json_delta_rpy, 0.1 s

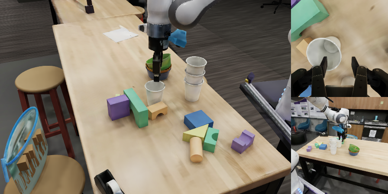R 586 -93 110, 3 12 -99, -31 -94 -12, 51. Camera 789 771 653, -14 -80 -59, -98 18 0

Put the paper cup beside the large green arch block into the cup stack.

{"arm": {"position": {"x": -0.1, "y": -0.3, "z": -4.5}, "grip": 0.57}}
